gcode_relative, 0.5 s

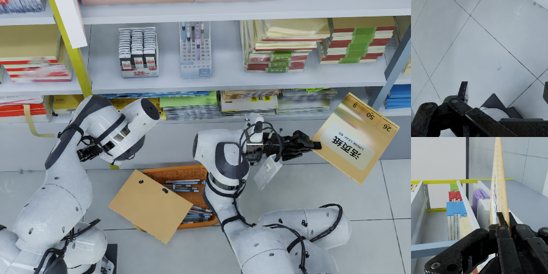R 206 -377 42, 6 -97 -23, -5 22 -97, 6. L 242 307 -75, -8 70 -71, 59 -55 -60, 88. Camera -415 -46 1306, 46 -2 -89, -4 -100 0

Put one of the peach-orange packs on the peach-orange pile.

T1 G91 G1 X30.3 Y21.0 Z-32.9 A-1.8 B3.8 C3.7 S0.5
T2 G91 G1 X-10.5 Y0.5 Z12.6 A-5.9 B-0.8 C6.4 S87.8
